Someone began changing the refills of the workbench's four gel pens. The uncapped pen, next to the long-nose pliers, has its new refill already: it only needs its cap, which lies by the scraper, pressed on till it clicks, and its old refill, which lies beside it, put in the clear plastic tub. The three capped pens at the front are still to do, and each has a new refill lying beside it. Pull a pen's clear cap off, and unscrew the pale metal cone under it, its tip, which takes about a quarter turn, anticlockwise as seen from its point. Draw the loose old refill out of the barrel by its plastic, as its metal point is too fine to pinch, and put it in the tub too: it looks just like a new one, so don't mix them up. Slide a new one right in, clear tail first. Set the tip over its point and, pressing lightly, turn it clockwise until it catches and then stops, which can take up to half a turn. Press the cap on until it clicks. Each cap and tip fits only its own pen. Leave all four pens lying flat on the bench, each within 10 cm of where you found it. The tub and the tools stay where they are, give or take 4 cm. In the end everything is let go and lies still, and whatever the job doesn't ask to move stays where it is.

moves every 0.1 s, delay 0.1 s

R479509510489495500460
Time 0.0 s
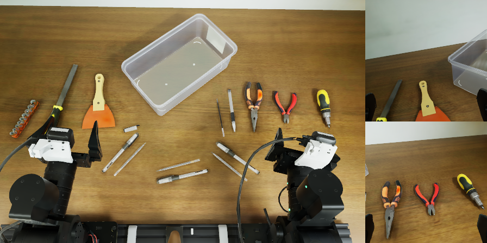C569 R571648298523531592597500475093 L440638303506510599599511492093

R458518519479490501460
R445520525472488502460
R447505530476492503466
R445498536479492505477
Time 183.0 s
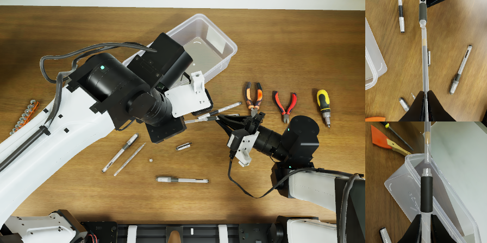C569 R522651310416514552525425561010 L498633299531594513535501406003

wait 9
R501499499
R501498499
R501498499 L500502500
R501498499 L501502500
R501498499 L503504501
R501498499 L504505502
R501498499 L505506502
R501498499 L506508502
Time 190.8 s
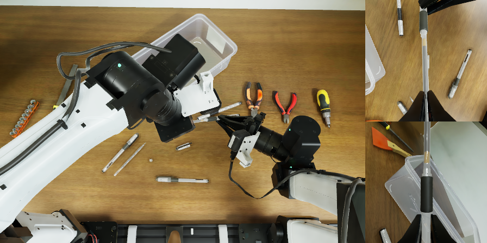C569 R523650309415514552525424561010 L501635300530595512536501407003

R500503501499498502491 L505505502
R500504499496498502491 L506507502
R500502499497499502491 L508507502
R500502499497499502491 L508507502
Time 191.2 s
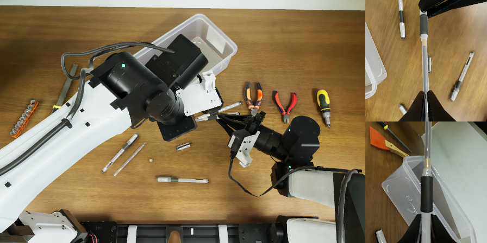C569 R522650310415512552525423559010 L503636301530595513536502407003

R500502499496499502491 L506506501
R501501499497499501491 L506506501
L506506502
L507506502
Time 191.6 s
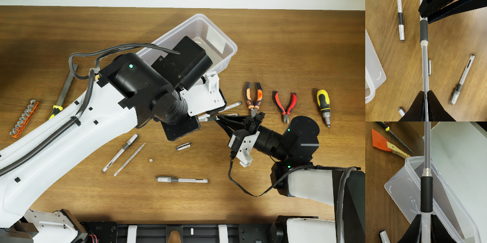C569 R522651309415513551525425561010 L504637301529595513536502407003

R500498500 L507506503
R500498500 L507506503
R500498501 L507505503
R500497501 L507505504
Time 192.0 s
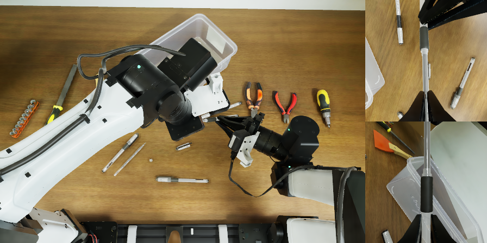C569 R522651309414513550525426562010 L506639302529595513535501407003

R500497502 L507505504
R500497502 L507505504
R500497502 L506505504
R500497502 L507506504
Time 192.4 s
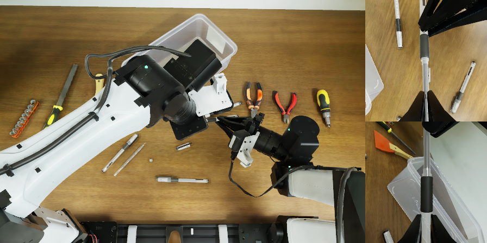C569 R522651309414513550525426563010 L508641303530595512535501407003

R500497502 L506506504
R500498502 L506506504
R500498502 L506506504
R500498502 L506506504
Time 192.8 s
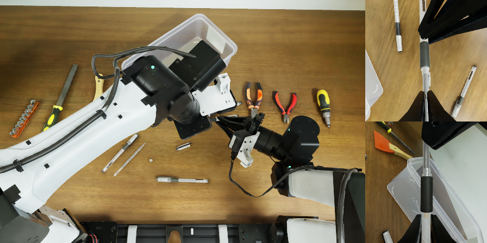C569 R522651309414513550525426562010 L510642304530595513535501406003

R500498502 L505507504
R500499502 L506507504
R501499502 L505508504
L503506502
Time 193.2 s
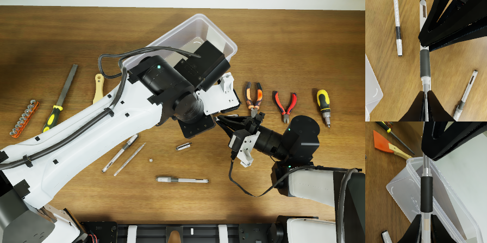C569 R522651309414513550525426562010 L513643305530594513536501407003

L501505501
L500505501
L500505501
L500505501
L500505501
L499504500
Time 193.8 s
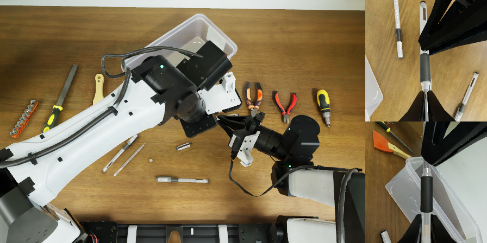C569 R522651309414513550525426562010 L513643305531594513536501407003

L498504500
L498503499
L498503499
L498503499
L498503500
L498503499
L498503500
L498503500
L498503500
L498502499
L498502500
L498502500
L498502500
L498502500
L498502500
L499502500
L499502500
hold
L499501500500500501514
L499501500500500501512
L499500500500500500508
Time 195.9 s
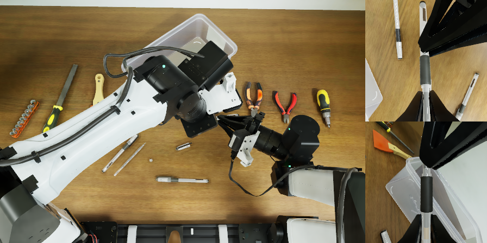C569 R522650310414512550525425561010 L514645305530595512536501407011

R500503497 L500495500
R500504497 L501492501
R500504497 L501492501
R500503497 L501492501
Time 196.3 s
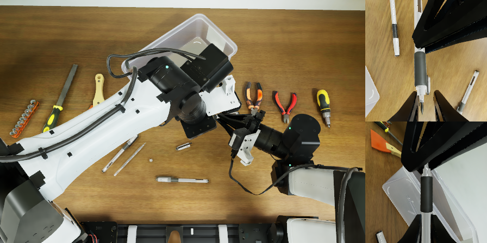C569 R522650310414512550525424560010 L513646305528595511536500407015

R500504497 L501492501
R500503497 L495484498
R500503497 L489475496
R500503497 L483470494
R500502498 L482468495
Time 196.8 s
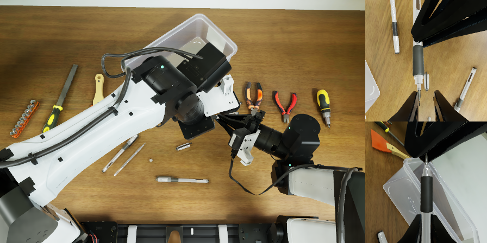C569 R522650310414512550525425561010 L510642302527596510536500407015

R500502497 L477488494500492501508
R500502498 L470506493497484503508
L461534488493474508500
L455552487491467511500
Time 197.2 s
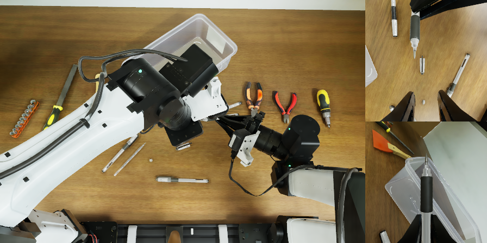C569 R522650309414513550525425562010 L501643297523597510545498411022

L454560487490462512500
L453560487491460512500
L455557488492460512500
L457555487492460512500
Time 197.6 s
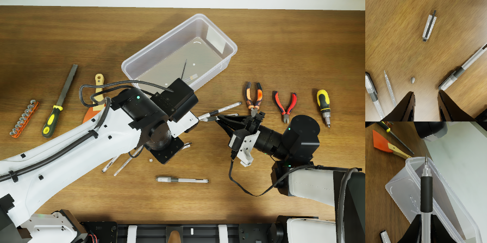C569 R522650309414513550525425562010 L489662292508600504571498429022

L470548493495471508500
L480546497497482506500
L488531499498491504500
L490517499497495504500
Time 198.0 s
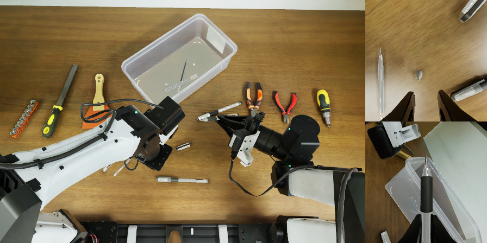C569 R522650309414513550525425562010 L481676289501600502586500450022

L493508502498496503500
L495506503499497502500
L496506503499497502500
L496506503499498502500
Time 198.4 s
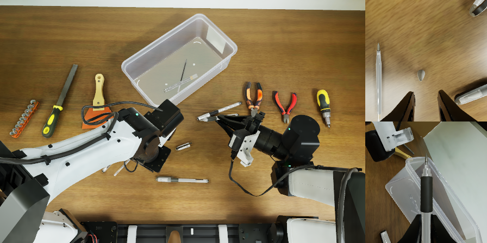C569 R522650309414513550525425562010 L480678289499600501588501452022

L497505502
L498502502
hold
hold
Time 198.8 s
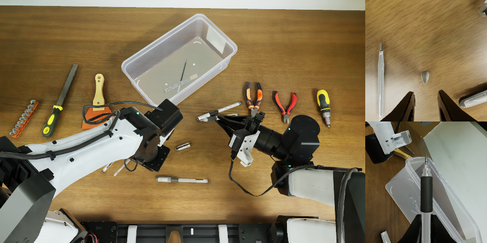C569 R522650309414513550525425562010 L479679289498600500588502453022

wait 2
L501504503
L500508505
L499511504
L498512502
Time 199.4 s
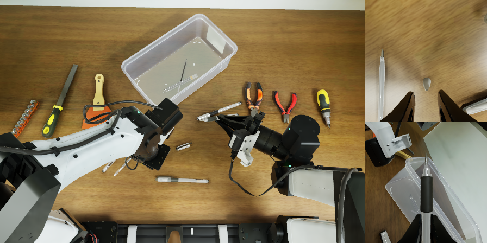C569 R522650309414513550525425562010 L479681291498600501589502454022

L498513499
L497514496
L496510494
L496506495
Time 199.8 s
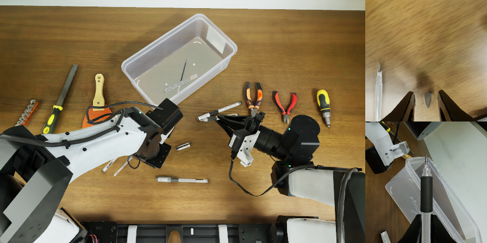C569 R522650309414513550525425562010 L479684292499600501589502455022

L497503496
L497502496
L497502496
L497502496
L498501497
L499501498
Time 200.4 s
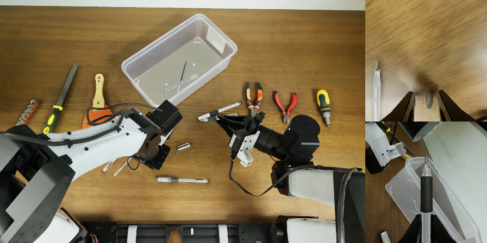C569 R522650309414513550525425562010 L479685291498600500589502454022

hold
hold
hold
hold
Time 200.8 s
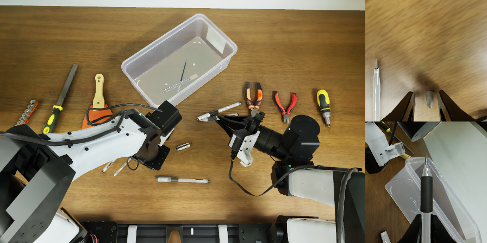C569 R522650309414513550525425562010 L478686291498600500588502453022

L500500500500500499478
L500500500500500499478
L500499500500500499494
L501499500500499499494
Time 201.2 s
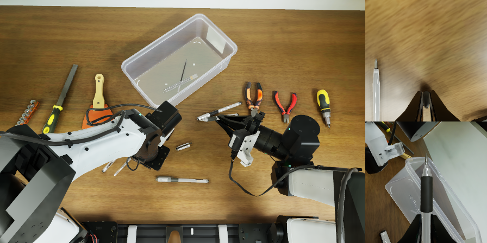C569 R522650309414513550525425562010 L478686291497600500588502453007

L501499500500499499494
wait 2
L501489500
L501478500
L508463504505501493494
L519451513510502485494
L531442519516504474494
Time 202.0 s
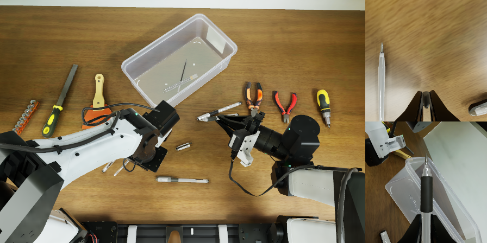C569 R522650309414513550525425562010 L477681290499600500588501453007

L537439519518506467494
L540438516519508463494
L538442509517510463494
L537446504515512464494
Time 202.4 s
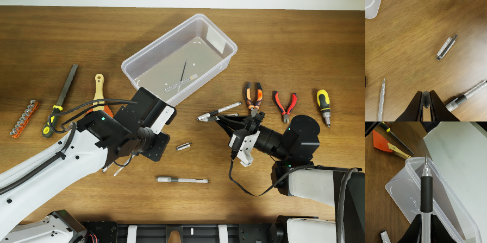C569 R522650309414513550525425562010 L488661298534591523584481449007

L537446503515512464494
L536452501514512466494
L535459500512512468494
L530479497505509480494
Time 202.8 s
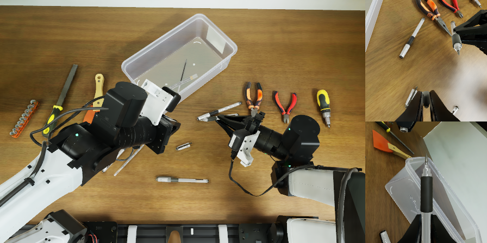C569 R522650309414513550525425562010 L500644303569563536567464435007

L524494495498506490494
L523506498495504496494
L524511500496503498494
L519506499497503498494
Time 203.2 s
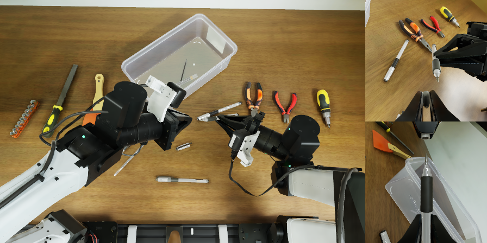C569 R522650309414513550525425562010 L506642305577553535560459431007

L513500498498502499494
L509496498
L508495498
L508495498
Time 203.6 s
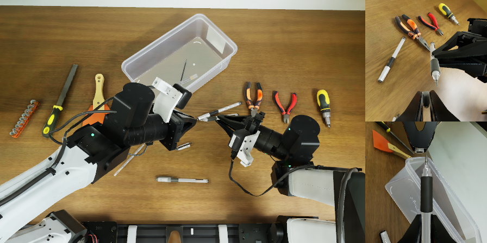C569 R522650309414513550525425562010 L508644305578553534559457431007

L508495498
L507495500
L504493502
L503494502
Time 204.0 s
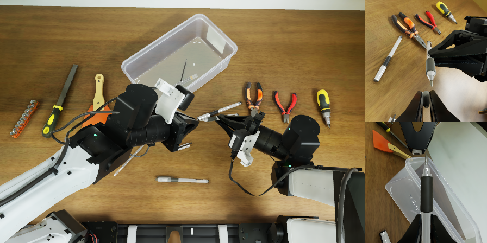C569 R522650309414513550525425562010 L510644304578553532558457431007

L502496501
hold
hold
hold
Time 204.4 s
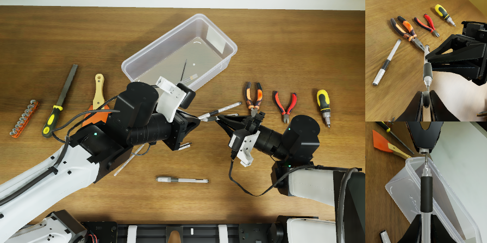C569 R522650309414513550525425562010 L510643304579553532558457431007

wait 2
R499501500
R498502500
R499502500 L500501500
L501502501
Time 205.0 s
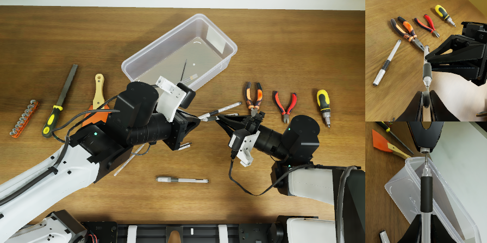C569 R522651309414512550525425561010 L510643304579553533558457431007

L503503502
L505504502
L504501502
L502499502
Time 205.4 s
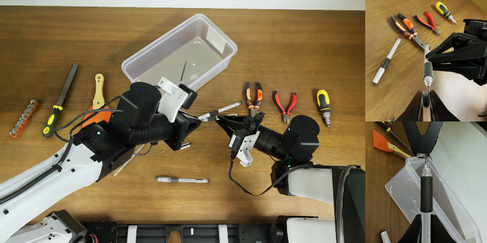C569 R522651309414513550525425562010 L511644304578554532558457431007

L501497502
L501497502
L501497502
L501497502
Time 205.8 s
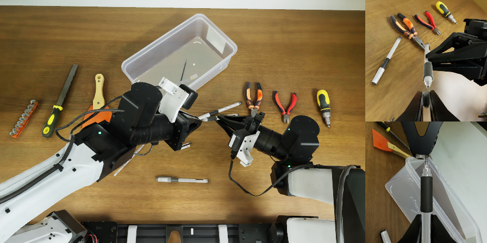C569 R522651309414513550525425562010 L511644304578554532558457431007

L501498501
hold
hold
hold
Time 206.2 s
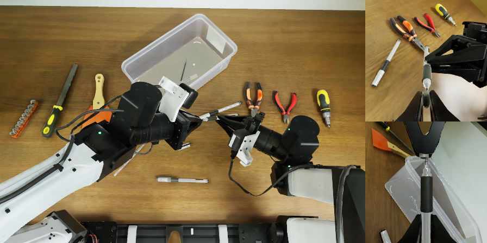C569 R522651310415513551525425562010 L512644305578553532558457431007

hold
R499500499
R498501499
R499501499 L501501501
L502502501
L501502501
hold
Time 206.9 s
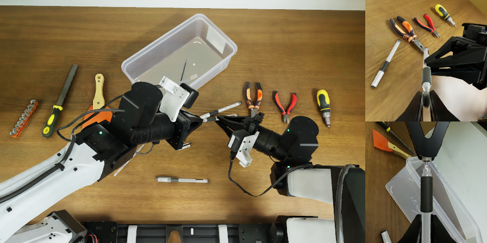C569 R522651309414513550525425561010 L512644305579553532557457431007

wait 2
L501501501
L503502501
L503501501
hold
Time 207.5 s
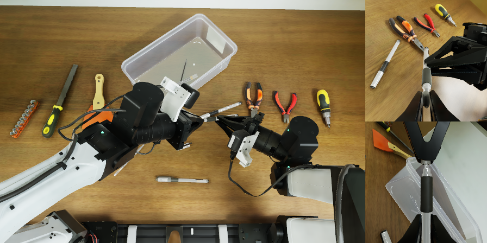C569 R522651309414513550525425562010 L513645305579553532557456431007

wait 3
L501501501
L502502501
L503502501
L503503501
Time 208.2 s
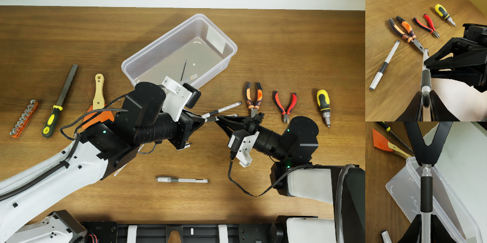C569 R522651309415513550525425562010 L513645305579553532557457431007

R498499499501499501491 L502502501
R497498497501498501491 L502502501
R496497496501496501491 L501502500
R494496494501495501491 L501502500
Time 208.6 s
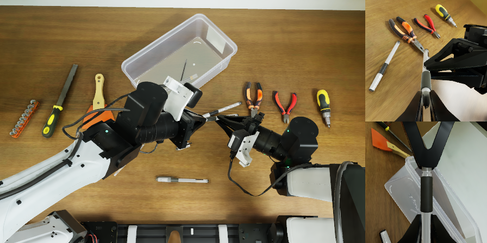C569 R522651310415512551526425561010 L514645306579553532558457431007

R493495492502494501491 L501502499511508505494
R492494491502493501491 L501502499523515510494
R492494491502493501491 L501502499532522515494
R491494491502492501491 L501502498538526517494
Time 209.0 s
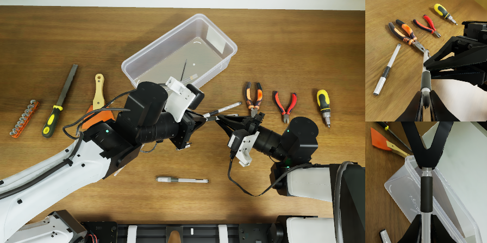C569 R522651310415512551526425561010 L514645306579552533554467423007

R491494491502492501491 L501501498540527518494
R492494491502492501491 L501501498541528518494
R492494491502492501491 L501501498542529518494
R492494491502493501491 L500501498542529519494
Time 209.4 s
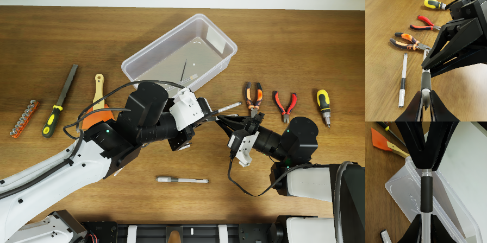C569 R522652309415513551526425562010 L514646306579553532535506406007

R492493492503493501491 L500500498543529518494
R493493492503493501491 L500500499543529518494
R493494493503494501491 L500500499542529519494
R493494493503494501491 L500500498542530519494
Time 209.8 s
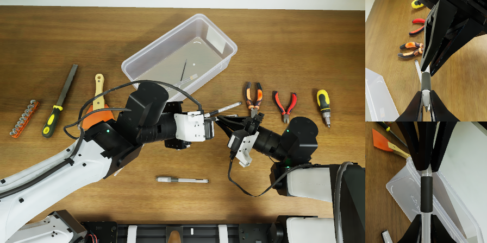C569 R522652309415513551526426562010 L514646306579553532505547412007

R493494493503494501491 L500500499542530519494
R493494493503494501491 L500500499542530518494
R493494493503494501491 L500500499542530518494
R493494493503494501491 L500501499541530518494
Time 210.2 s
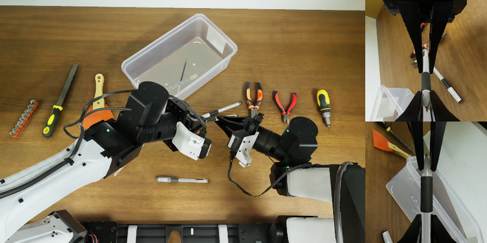C569 R522652309415513550526426562010 L514646305579553532473576440007

R493494493503494501491 L500501499541530518494
R493494493503494501491 L500501499541530518494
R500500500500500500491 L500500500500500500494
R500500500500500500490 L500500500500500500494
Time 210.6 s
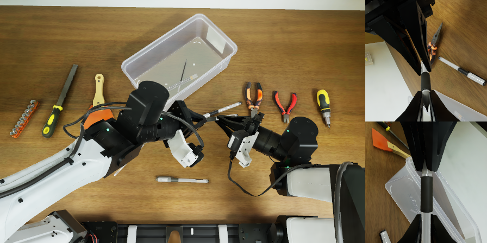C569 R522651309415512551525425561010 L514646305578553531452584476007

L500500500497498499494
hold
hold
L500500500501501500514
L500500500501501500514
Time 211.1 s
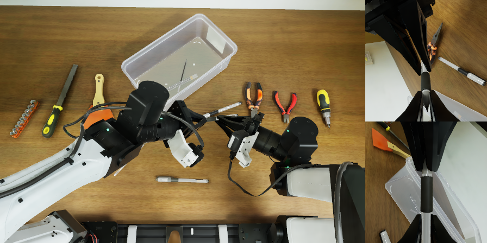C569 R522651309415512551525425561010 L514646305578553531453584474008

L500500500501501500511
R504501505500503499491
R505501506500504499491
R505500506500504499491
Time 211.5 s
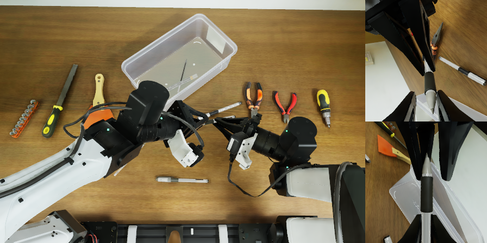C569 R520651308412512547523425562010 L514646306579553532453585475020

R505500507501504499491
R504499506501504499491
R503500505501503500491 L493496496
R502499503 L486492493
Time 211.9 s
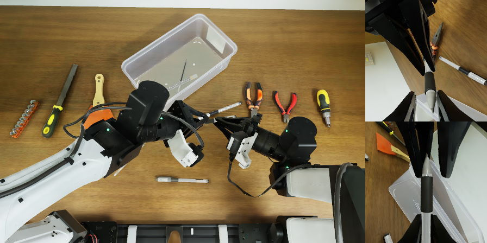C569 R521651308413512549524425562010 L514646306579553532453585476020

R501500502 L481491490496498499512
R501502501 L478491489493495497512
R512501506498506499491 L480507490483487495506
R523500511497511497491 L483523489472480493500
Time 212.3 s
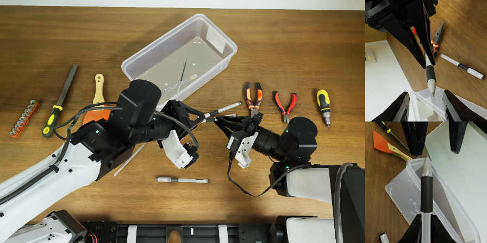C569 R522651309414512550525425561010 L511642304579553533454585474032

R519497510498510498491 L483536490464474492500
R509492507504505498491 L484537493461470491500
R502495503503501499491 L485537494460468490500
R501496502503500499491 L485540494459467491500
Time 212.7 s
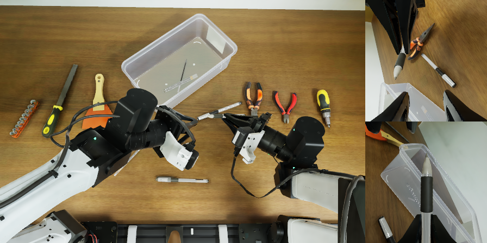C569 R527652311419516557530427562010 L507649302575557533472573437032

R501496502503500499491 L484543493458467491500
R501496501 L484542493458467491500
R501496501 L484541493459467491500
R500497501 L484540493459467491500
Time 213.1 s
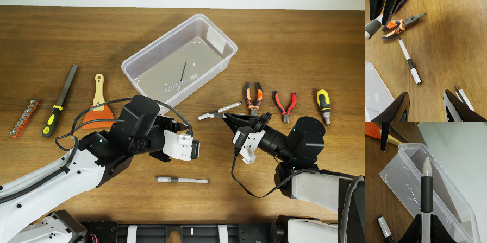C569 R527651311420515558529426561010 L505659301571564531495548412032

L484539493459467491500
L485538493460467491500
L487541493470476493500
L489545492480485496500
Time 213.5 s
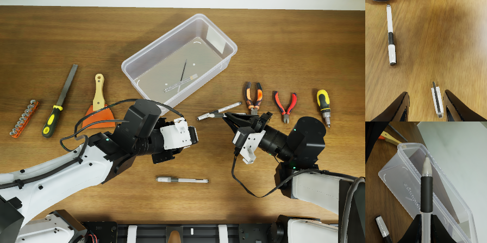C569 R527651311420515558529425560010 L503669301567569528529511405032

L489536490487492499500
L489523488490495500500
L491510491494496500500
L492508493495497500500
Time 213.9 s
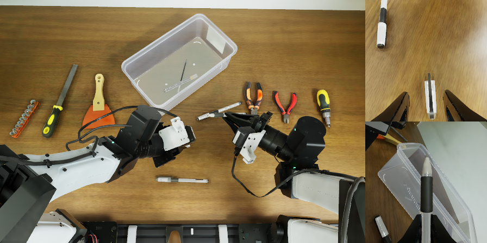C569 R527651312420515558529425560010 L502676301566570527533504406032

L492508493495498500500
L492508493495498500500
L494506494496498500500
L497504496
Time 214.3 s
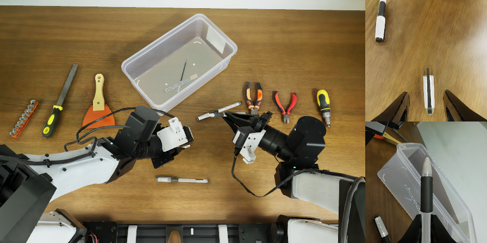C569 R527651312420515558529425560010 L501678300565571526535502406032

L498501498
hold
hold
hold
